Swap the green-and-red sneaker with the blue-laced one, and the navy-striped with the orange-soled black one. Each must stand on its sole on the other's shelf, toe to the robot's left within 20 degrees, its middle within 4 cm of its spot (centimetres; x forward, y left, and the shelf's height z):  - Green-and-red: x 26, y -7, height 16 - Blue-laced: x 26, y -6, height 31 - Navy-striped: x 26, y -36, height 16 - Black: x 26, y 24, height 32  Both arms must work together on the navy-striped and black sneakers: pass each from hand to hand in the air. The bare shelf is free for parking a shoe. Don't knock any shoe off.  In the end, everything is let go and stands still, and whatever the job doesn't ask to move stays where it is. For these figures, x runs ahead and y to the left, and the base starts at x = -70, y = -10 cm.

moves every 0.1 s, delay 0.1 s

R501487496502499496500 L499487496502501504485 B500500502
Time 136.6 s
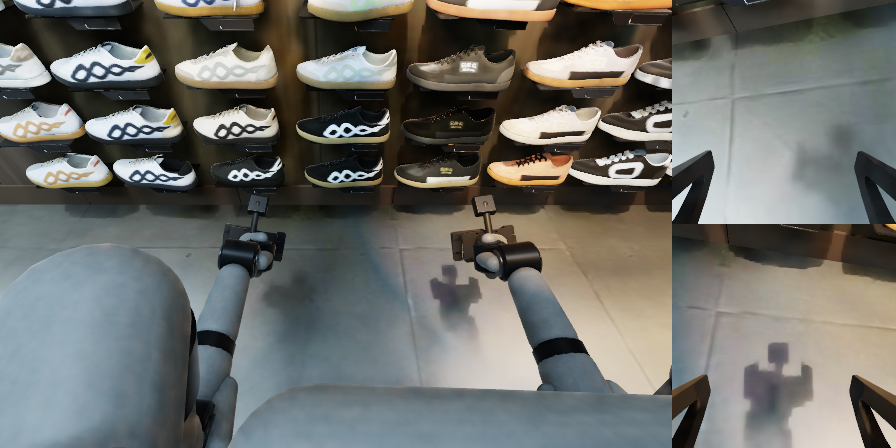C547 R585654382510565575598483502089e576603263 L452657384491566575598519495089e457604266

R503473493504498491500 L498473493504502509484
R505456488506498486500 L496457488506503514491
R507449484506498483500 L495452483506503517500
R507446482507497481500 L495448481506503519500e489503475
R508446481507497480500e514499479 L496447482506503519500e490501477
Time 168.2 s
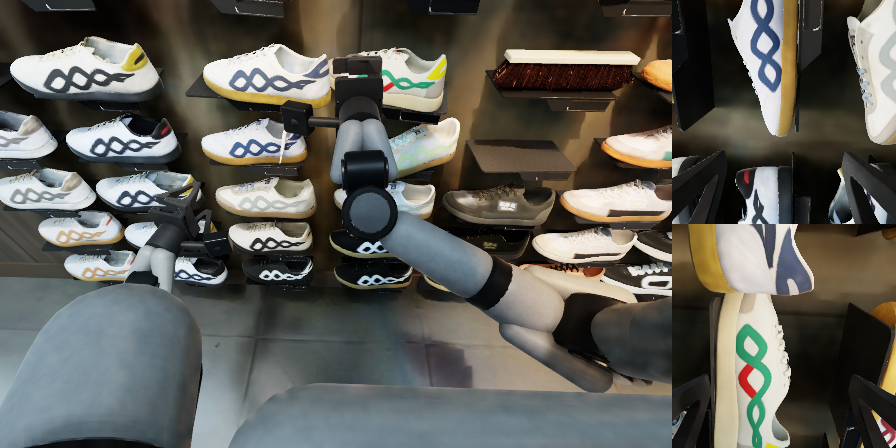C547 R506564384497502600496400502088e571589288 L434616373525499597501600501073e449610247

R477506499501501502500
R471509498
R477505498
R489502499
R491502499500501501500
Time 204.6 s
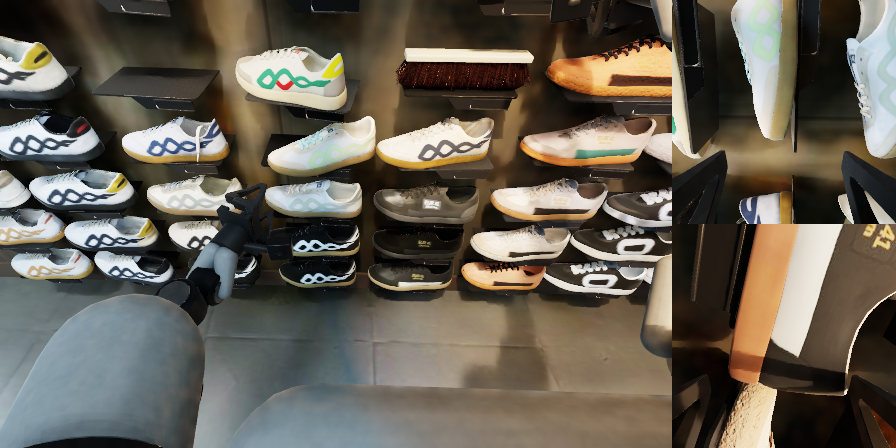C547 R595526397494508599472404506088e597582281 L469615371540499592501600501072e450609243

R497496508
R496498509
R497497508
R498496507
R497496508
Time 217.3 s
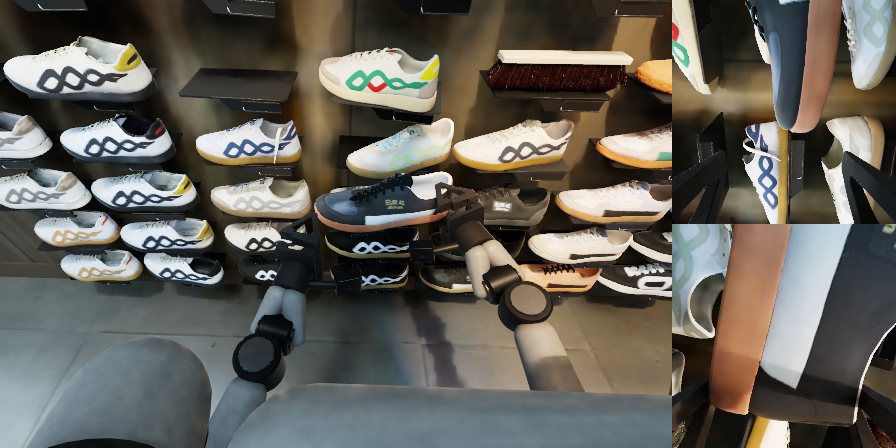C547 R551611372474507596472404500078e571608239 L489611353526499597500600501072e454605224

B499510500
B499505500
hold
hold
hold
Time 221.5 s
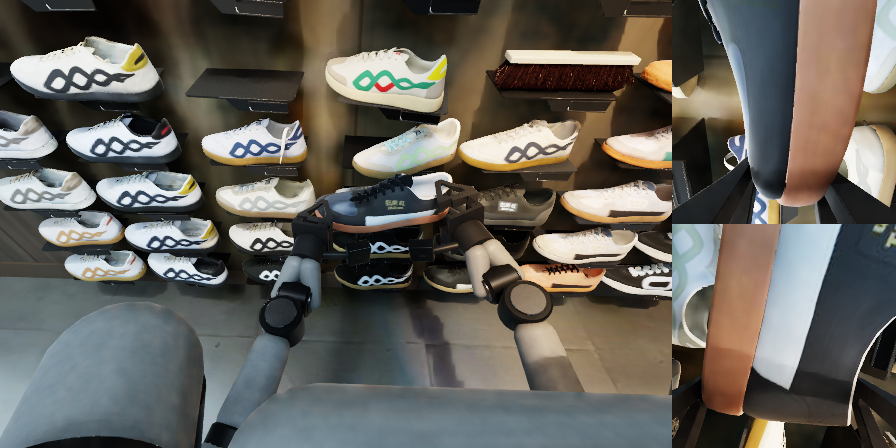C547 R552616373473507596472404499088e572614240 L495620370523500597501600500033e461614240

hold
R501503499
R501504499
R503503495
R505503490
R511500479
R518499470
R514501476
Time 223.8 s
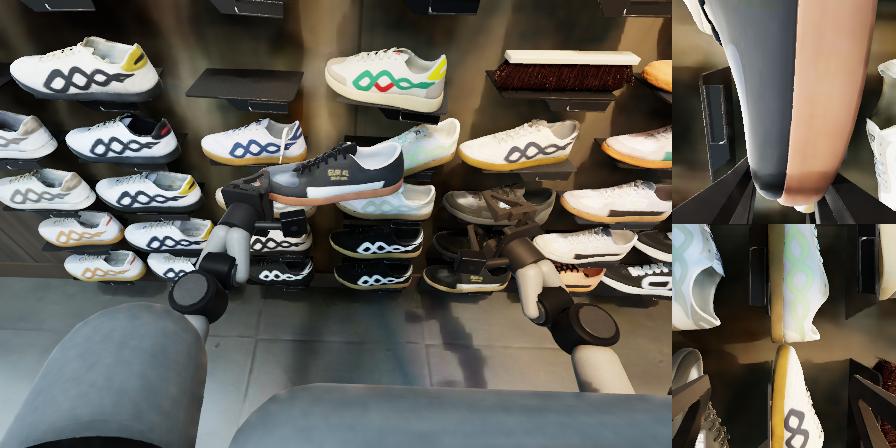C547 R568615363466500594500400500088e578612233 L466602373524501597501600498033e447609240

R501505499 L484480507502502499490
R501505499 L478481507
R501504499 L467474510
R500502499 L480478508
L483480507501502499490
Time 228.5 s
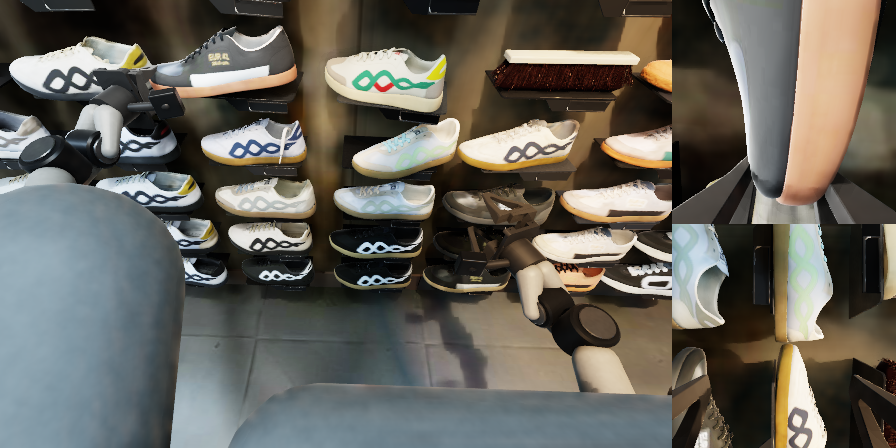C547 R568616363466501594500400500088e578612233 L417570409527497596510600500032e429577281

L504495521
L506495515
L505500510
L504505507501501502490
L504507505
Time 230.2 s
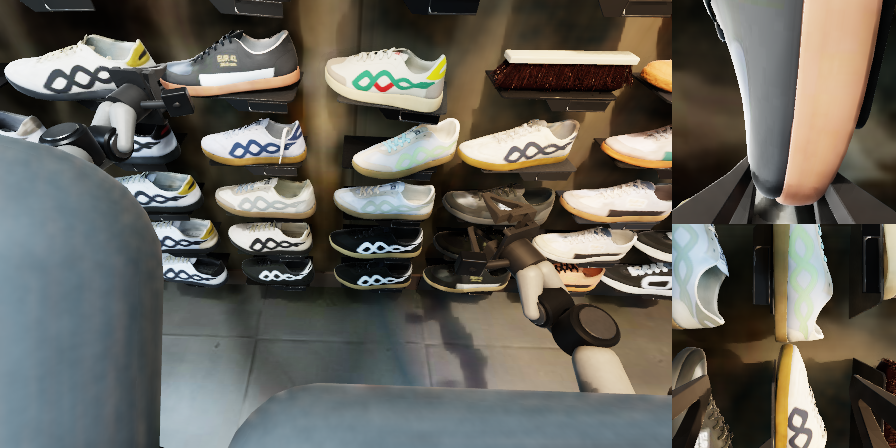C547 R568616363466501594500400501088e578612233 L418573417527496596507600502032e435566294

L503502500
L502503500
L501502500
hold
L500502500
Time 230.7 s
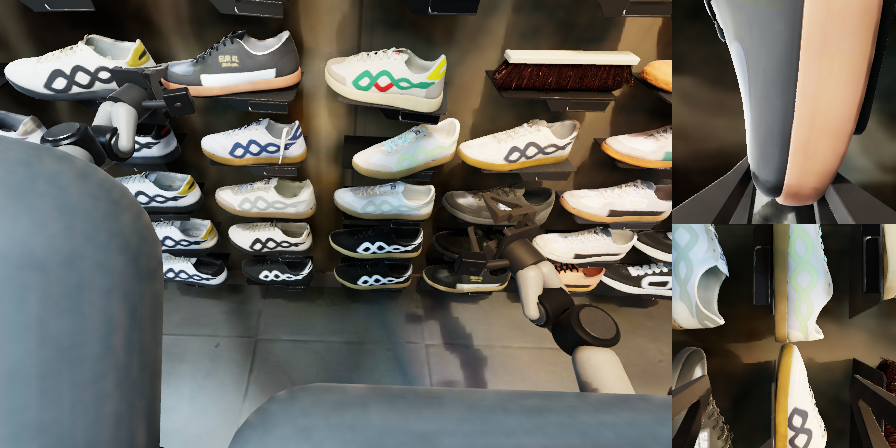C547 R568616363466501594500400501088e578612233 L418573417527496596507600502032e435566294

hold
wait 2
R495488504500501500500 L500501500499500500540
R490477507500503500500 L500501500499500500540
R486465510502505500500 L500502500500500501534
R483464510501505501500 L499503500500500501514
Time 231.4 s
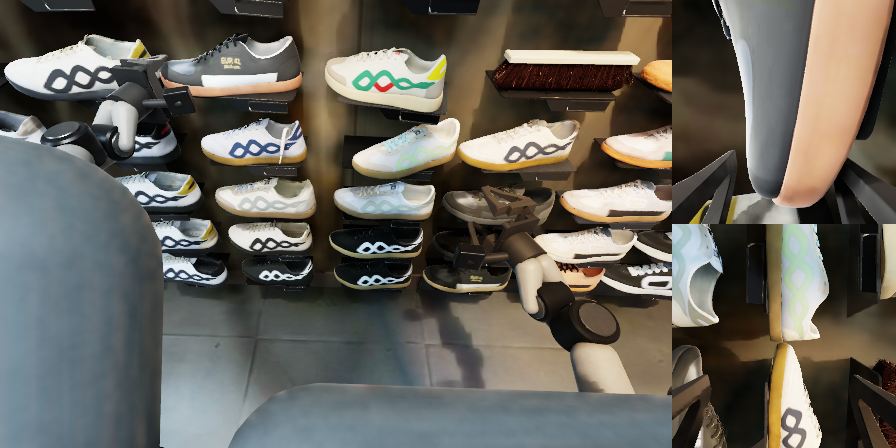C547 R567611365469502595499400502088e577613233 L419573417527496596507600503065e435566294

R485466511501505500500 L499503500
R486463511501506500500 L500500496e499513493
R486463512501506500500 L499499492e496521486
R485462511501505501500 L496504489
R487463511501506500500 L494509481
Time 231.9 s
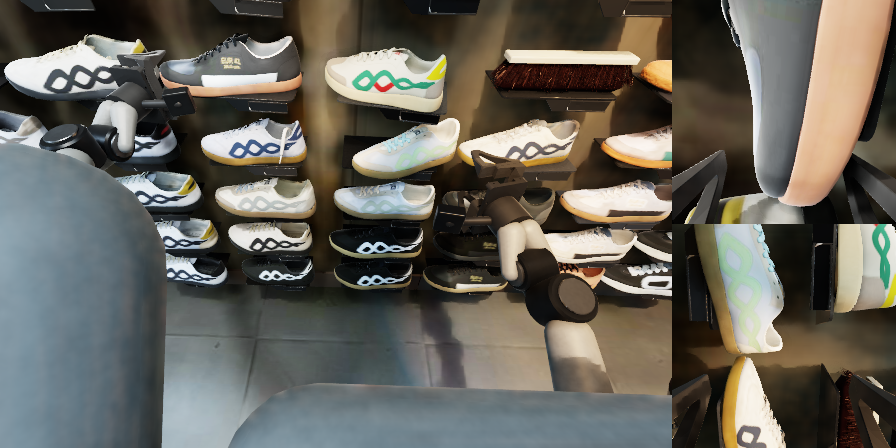C547 R559596370477502597499400502088e571614237 L420573415529495596507600504073e434570291

R486462511501506500500 L489504474
R486461511502505500500 L488504470
R487461511502505500500 L500508471
R487461511501506501500 L513506473498500501500
R486461510501506501500 L520505474
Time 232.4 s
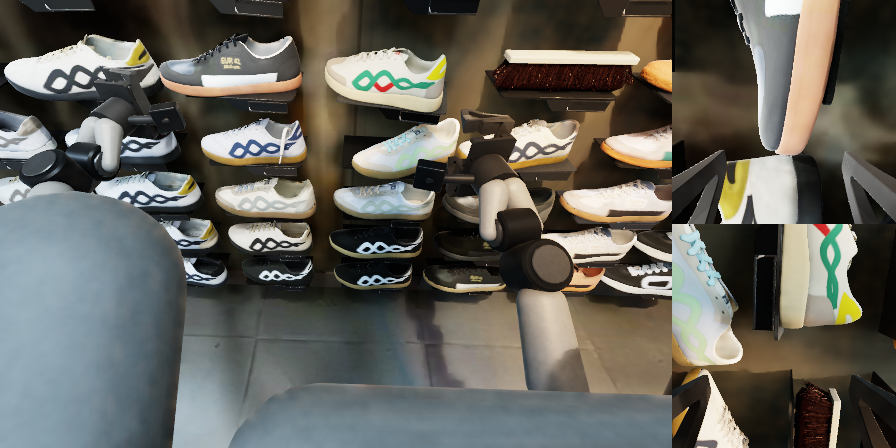C547 R552580375486502599499400502088e565615246 L419573403528495596507600503073e430583278

R489464509502505500500 L525506479498502501500
R492469507502504500500 L529504484
R493473507501504501500 L533502487499501501500
R494483504 L519499492
R498490502 L518502492499501501500
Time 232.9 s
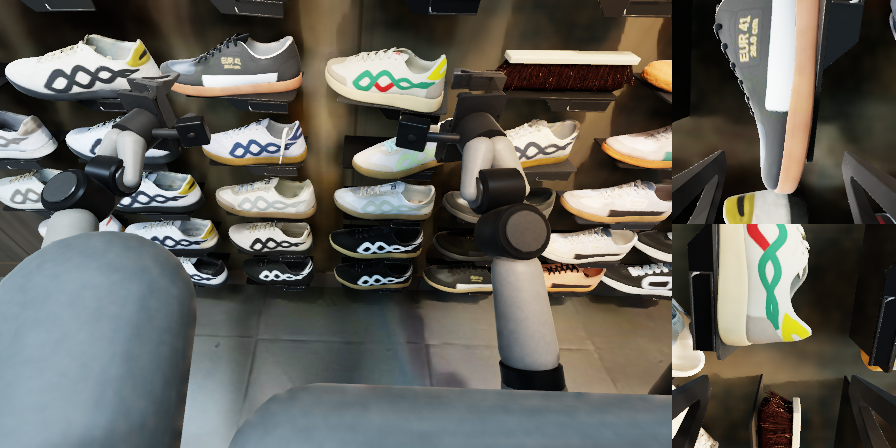C547 R547566379492501600499400501088e561613255 L433574395531496595505600502073e432594266

R501498501 L524501490
L535500487500501501500
L520502492
L520505492498501501500e502504490
L526502490e502505488
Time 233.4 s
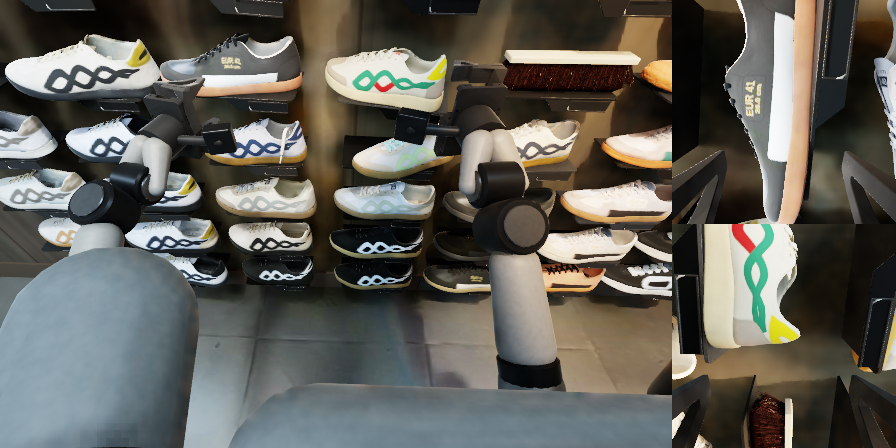C547 R547564380493500600500400500088e561613256 L445573390533496594505600502073e435599261

L537500487499502502500
L521503492
L518503493499501501500
L523501492
L529500490500502501500
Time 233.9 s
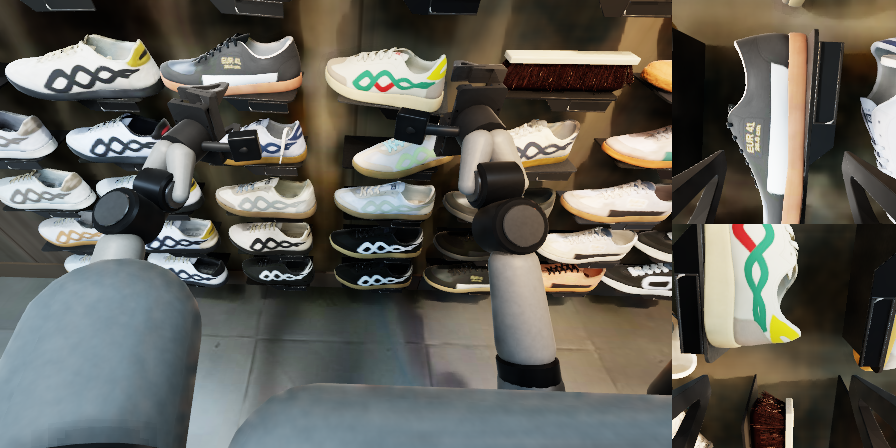C547 R547564380493501600500400501088e561613256 L457573385535498594503600501073e437601256

L521501492
L510501496
L510501496499500501500
L509500497
Re506499500 L511500496
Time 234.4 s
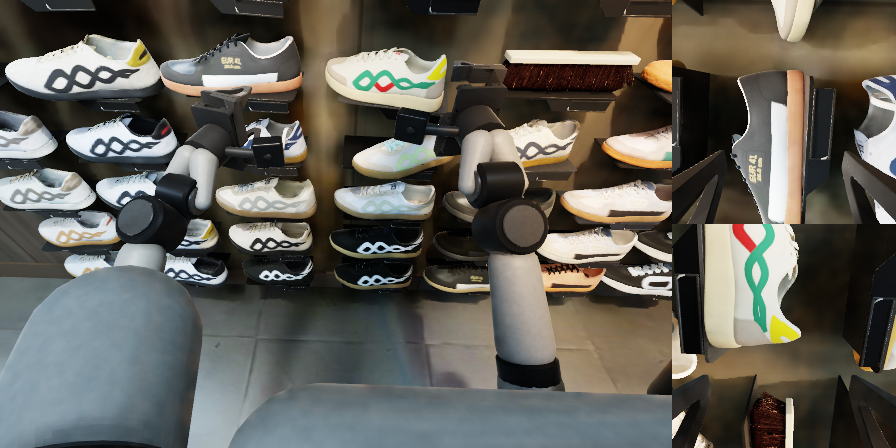C547 R547564380493501600500400501088e561613256 L466573382537498593502600501073e439603254

Re506499500 L508501497
L506501497
L507501497499500501500
L507500497
L507500497
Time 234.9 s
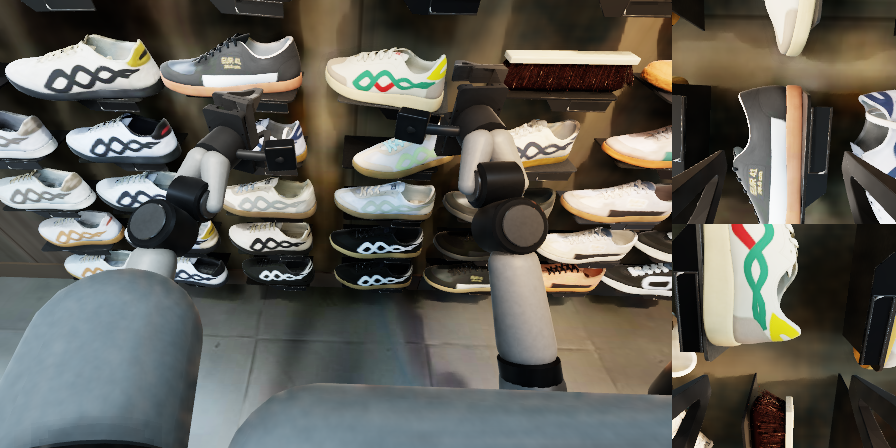C547 R547564380494501600500400501088e561613256 L470574380537499593501600501073e440604253

L504500498
hold
hold
hold
hold
R496500511500503500500 L507501509
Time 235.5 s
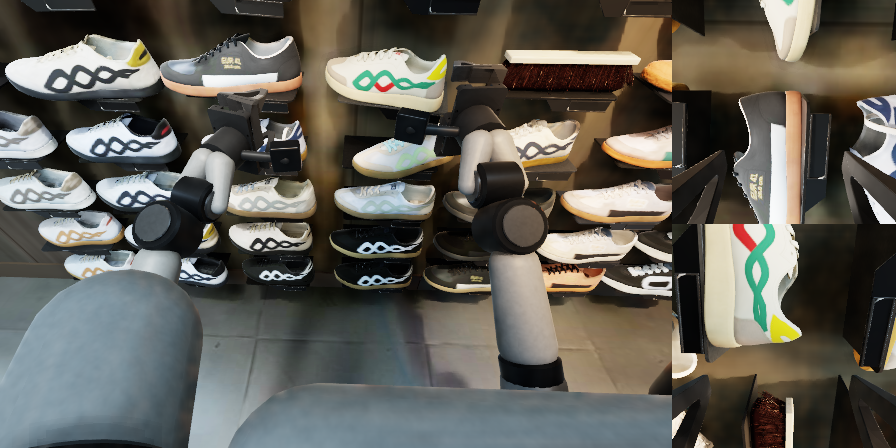C547 R547565380493501600500400501088e561613257 L472574380537499593501600501073e441605253

R491501521500506500500 L514501519500497500500
R492499526501504500500 L520499527500496500500
R499492525 L518497530501495500500
R503492523 L518497528501495500500
R502494520 L517497527501495500500
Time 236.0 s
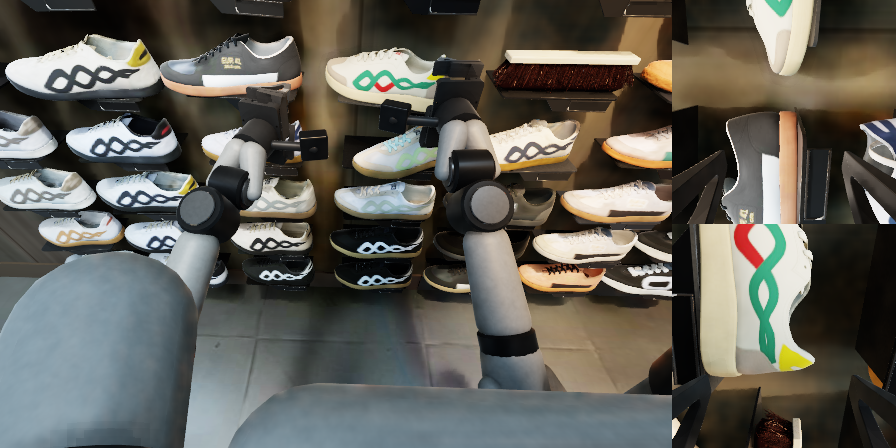C547 R544567390498502600499400502088e559610264 L481575389532500595500600500073e445605261

R500494518 L518497527501495500500
R500494519 L511497518
R501494520 L503495507
R500494520 L497496502
R499495520 L497499501
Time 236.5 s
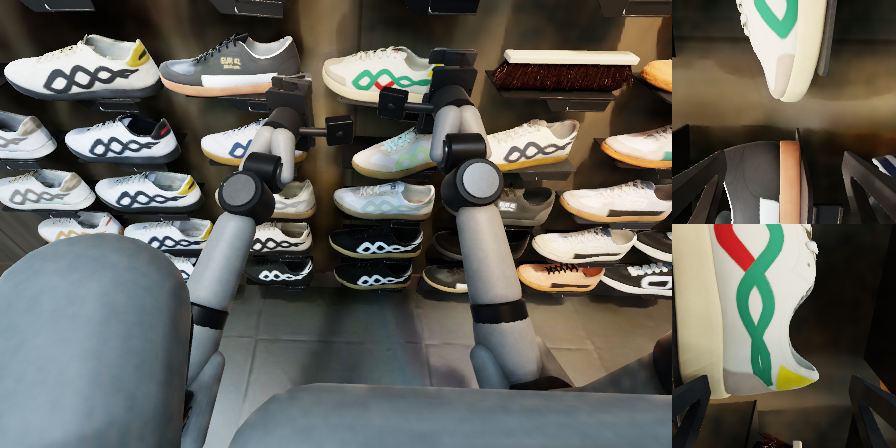C547 R544566399498502600499400502088e558607272 L488575397528500596501600500073e451604270

R498495519 L497500501
R499496518 L497500501
R499496511 L497500501
R500496504 L498499501
R500496500
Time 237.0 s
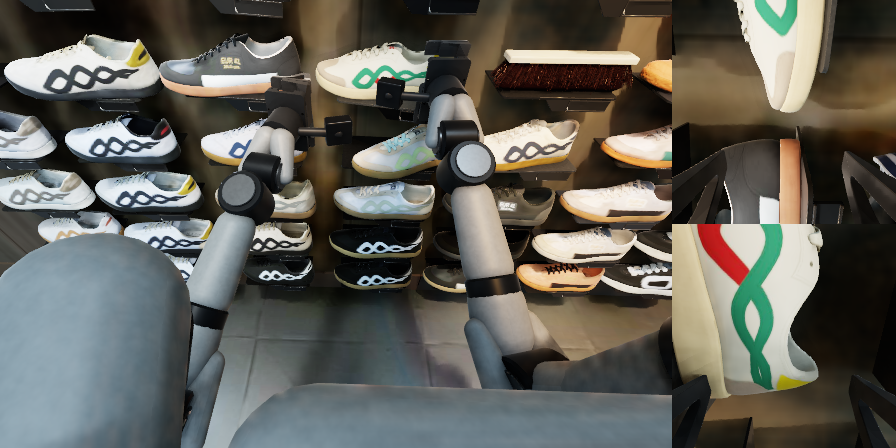C547 R544566407498502600499400502088e557604278 L487575397528500596501600500073e451604270

R500496499
R500496490
R501496482
R503498471
R503504465
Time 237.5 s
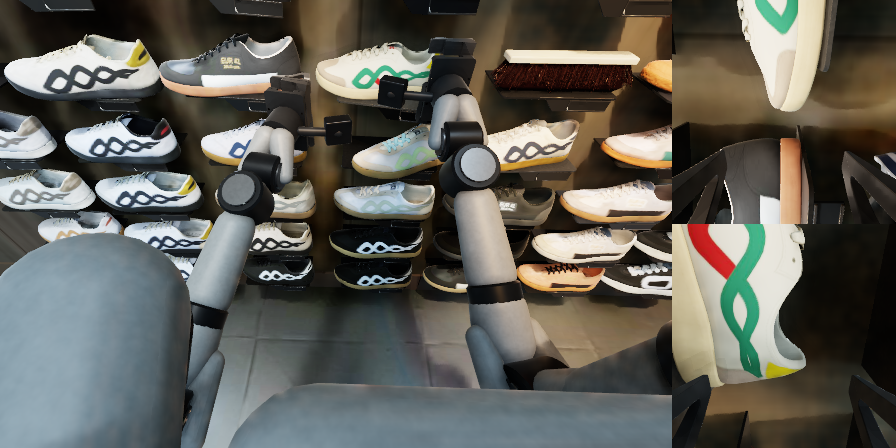C547 R544564403498500600501400500088e557605275 L487575397527499596501600500073e451604270

R504505470
R511517481499498498500
R516527487500495497500
R518529489500495496500
R517530494500495496500
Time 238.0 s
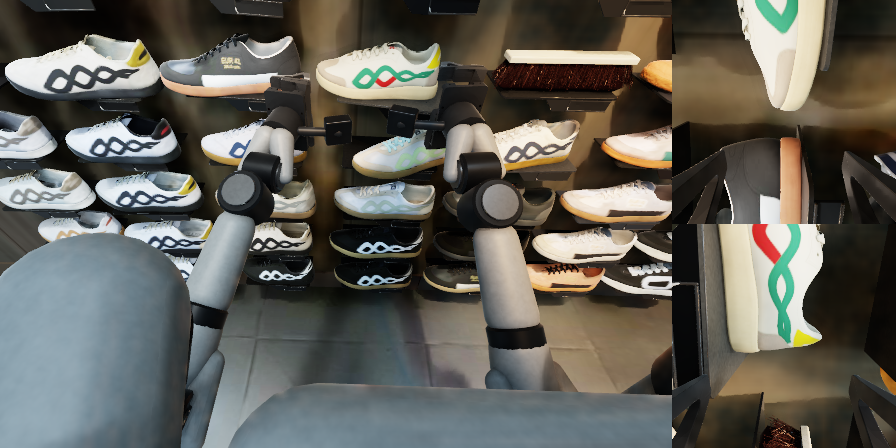C547 R547572392493501600498400501088e562610264 L487575397527499596501600500073e451604270

R515527500502494497500
R520530504502494497500
R512523503500496497500
R512521502500496497500
R514523502502494497500
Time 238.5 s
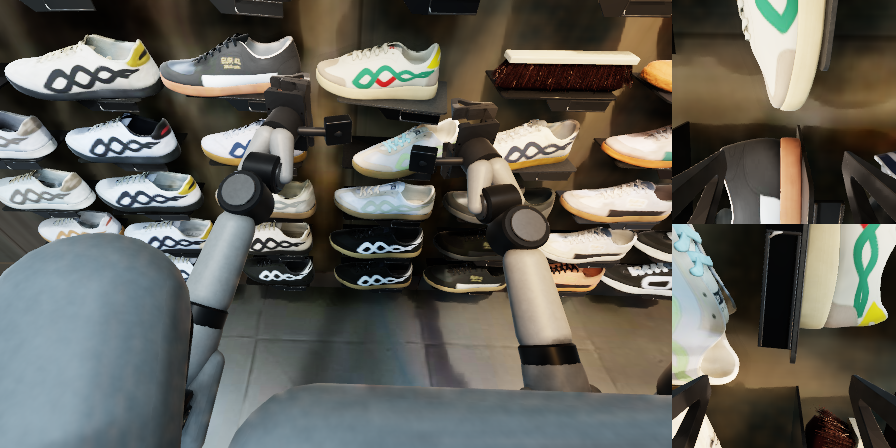C547 R554585392484501599494400500088e569611260 L487575397527499596501600500073e451604270

R521533505501494496500
R514521503500496497500
R510518502501495498500
R511516503503494498500
R518525504501495497500
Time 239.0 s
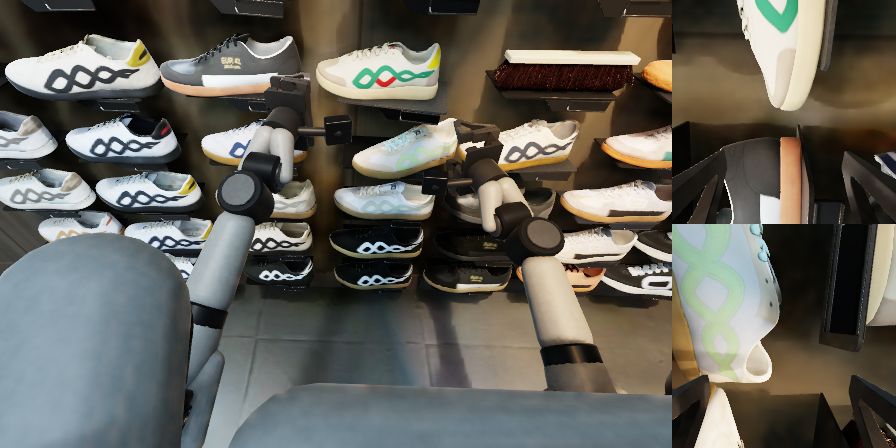C547 R560597393474501597490401498088e575609260 L487575397527499596501600500073e451604270

R514521502500496497500
R507508501501497498500
R506502502502498499500
R506505502502497499500
R508509501
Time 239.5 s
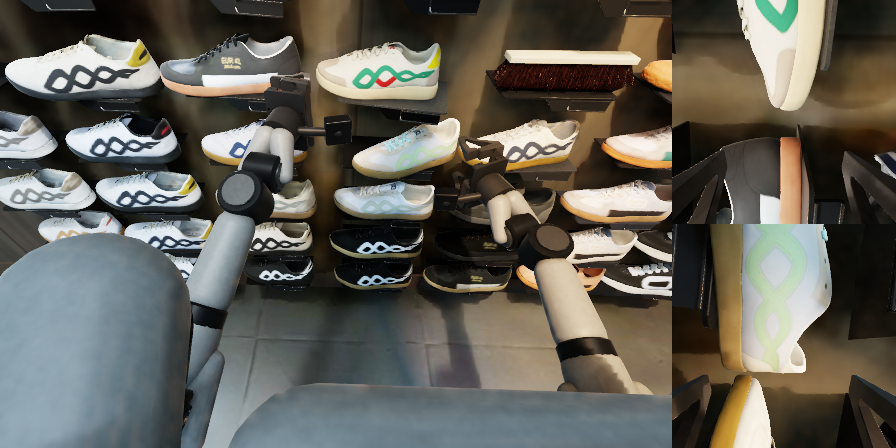C547 R564606394469502595487401497088e580607262 L487575397527499596501600500073e451604270

R508506501501499498500
R505503501501498499500
R505503501
R506503501501498499500
R505503501
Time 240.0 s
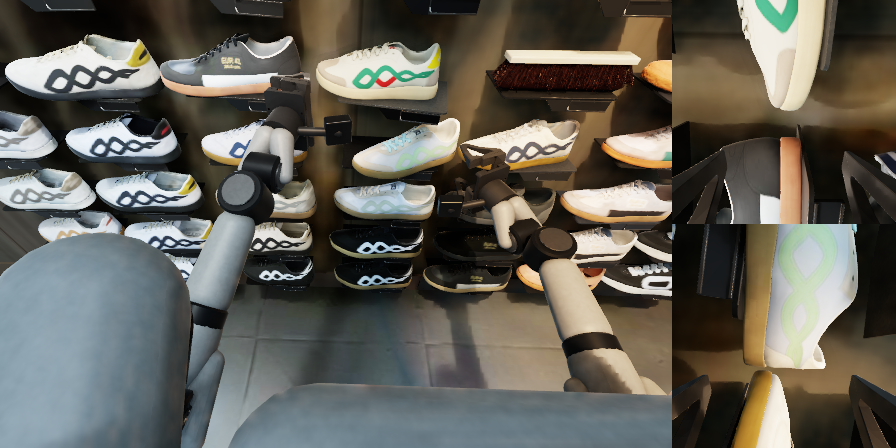C547 R566611395466502594486401497088e581605264 L487575397527499596501600500073e451604270

R505502501
R503499500
R501498499
R501497499
R501497499
R501498499
R501498499
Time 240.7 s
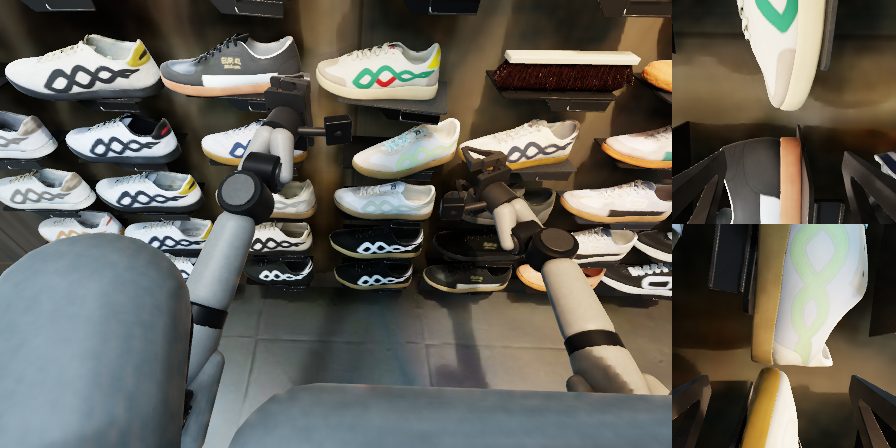C547 R568612395466502594486401497088e582605265 L487575397527499596501600500073e451604270

hold
hold
R500498500
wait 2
R499501491
R498503482500500502500
R498509471498500505500
R498515464496501507500
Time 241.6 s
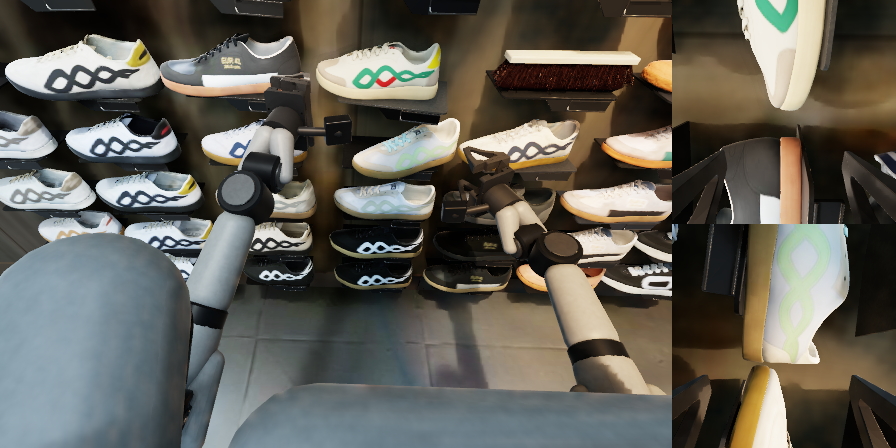C547 R567610390465499594487401494088e582606261 L487575397527499596501600500073e451604270

R499513473496501504500
R498512477496500504500
R499508479497501504500
R499506479498501504500
R498511481496500503500
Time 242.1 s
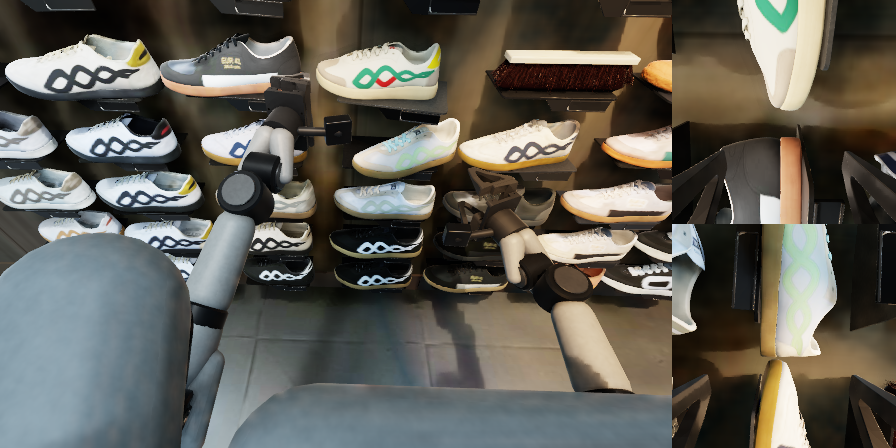C547 R565613377465499594494400497088e580610248 L487575397527499596501600500073e451604270

R501508489497501502500
R500504492
R499504492498500502500
R500503491
R501505492
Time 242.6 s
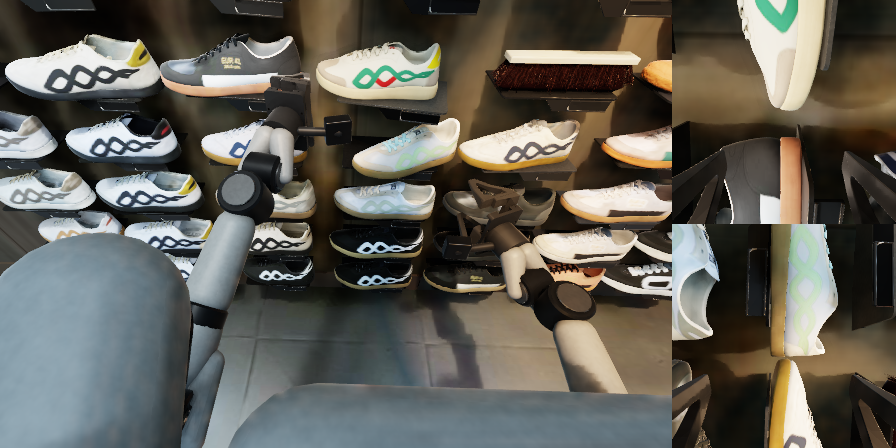C547 R565616372465500594497400498088e579612242 L487575397527499596501600500073e451604270

R499504492498501502500e494502492
R499503492e493502492
R499504493
R499503497
hold
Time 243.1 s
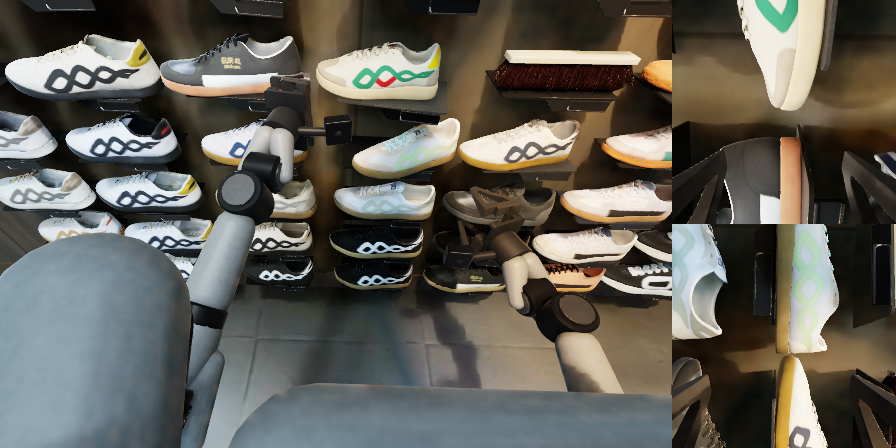C547 R565617368466500594498400500088e578612238 L487575397527499596501600500073e451604270

hold
hold
L503500511500503500500
L507500522500506500500
L510497530500504500500
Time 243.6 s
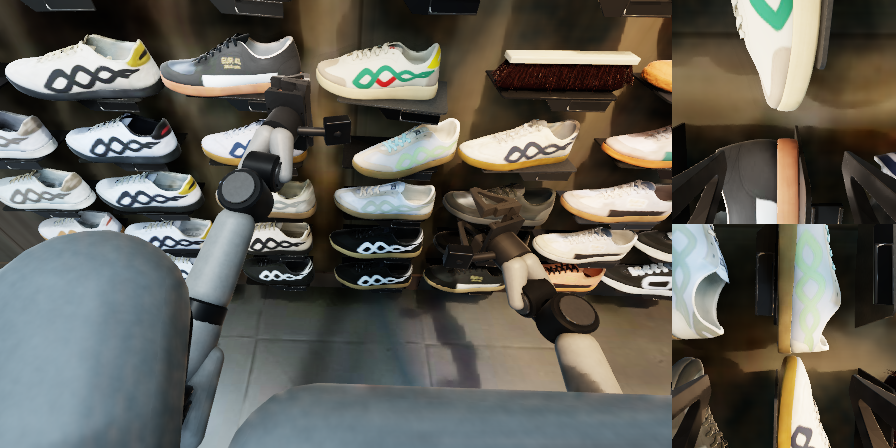C547 R565617368466501594499400500088e578612238 L487576400529500596500600500073e451603272

L512492531
L512493519
L511495516
L510498518
L511498519
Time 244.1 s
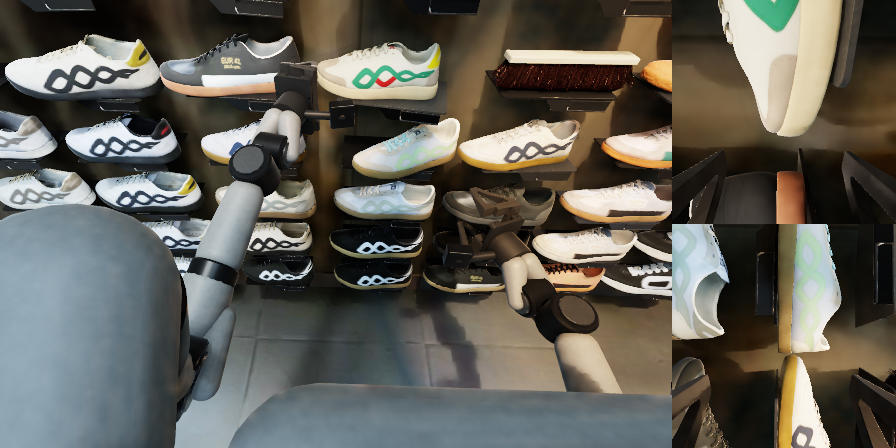C547 R565617368466501594499400500088e578612238 L490575412530500595500600500073e454598282

L511494511
L509495509
L500500500500500500500 B500500500
L500500500500500500500
L503502500
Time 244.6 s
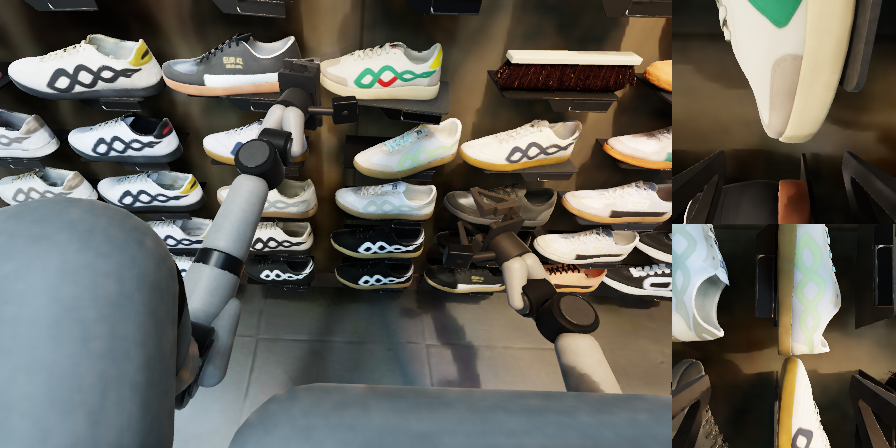C547 R565617368466501594499400500088e578612238 L491575414530499596500600501073e456596284

L503501498
L503501495
L502501495
L502501496
L502500498
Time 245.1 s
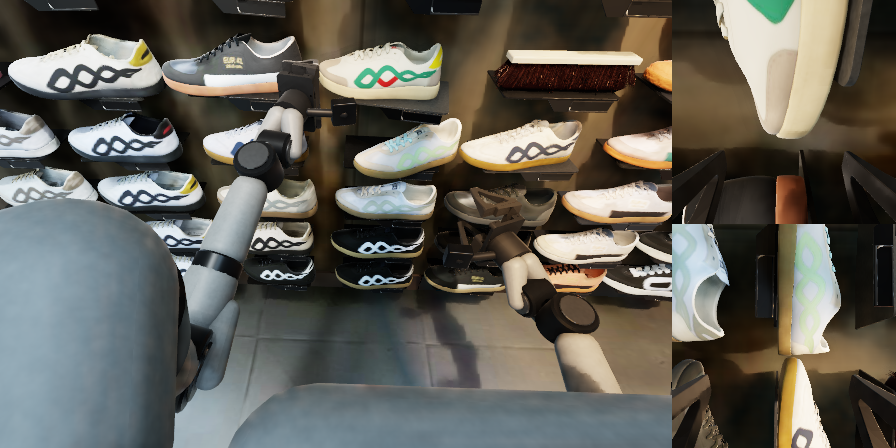C547 R565617368466501594499400500088e578612238 L490575413529499596500600501073e455596284

L502499499
L502500499
L502500499
L505500496499500500500
L507500493500499500500
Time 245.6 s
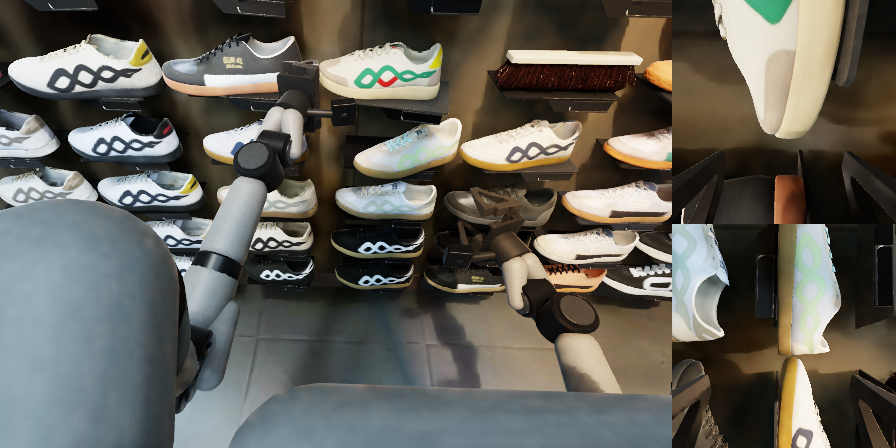C547 R565617368466501594499400500088e578612238 L491575413530499596500600501073e455597284

L506500493500498500500
L506502497499496500500
L507501500499495500500
L510499501500495500500
L510499501500495499500
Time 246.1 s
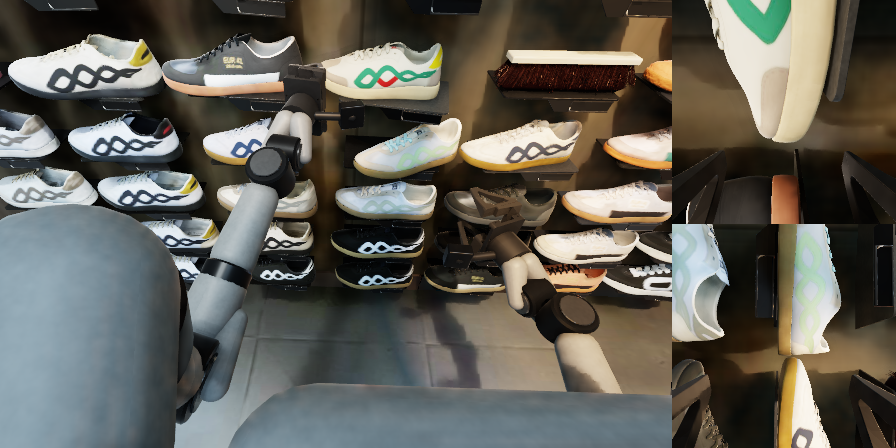C547 R565617368466501594499400500088e578612238 L493576411524500597500600500073e457598282

L506499500500497499500
L504500500
hold
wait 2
L499498505500498501500
L498498509
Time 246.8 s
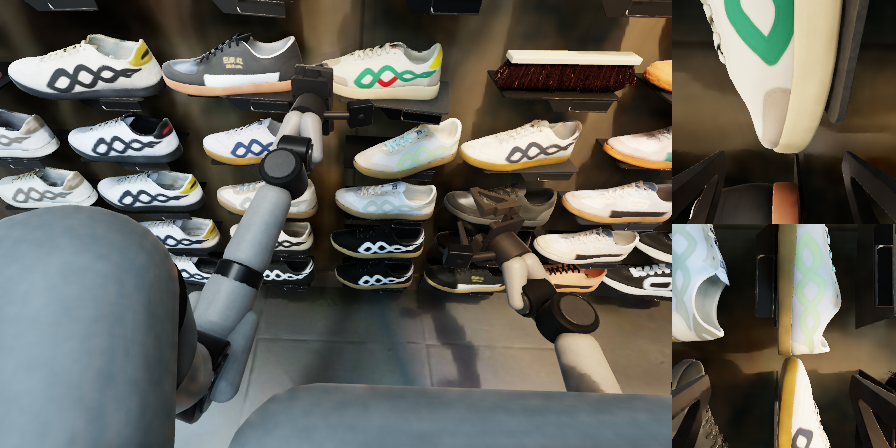C547 R565617368466501594499400500088e578612238 L494576411520500598500600500073e460599283

L501498513
L502497514500499500500
L503496514
L503495511
L502496509
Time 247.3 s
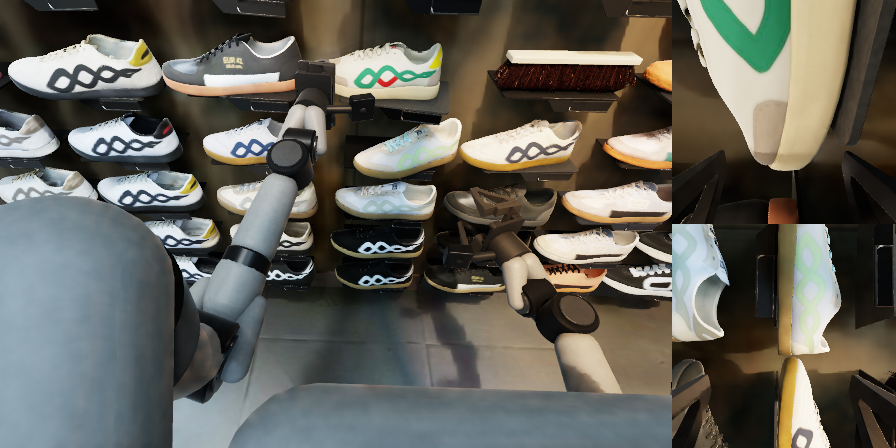C547 R565617368466501594499400500088e578612238 L495576417518502598500600498073e462596287

L500497506
L500497506
L500497507
L501497508
L501496508
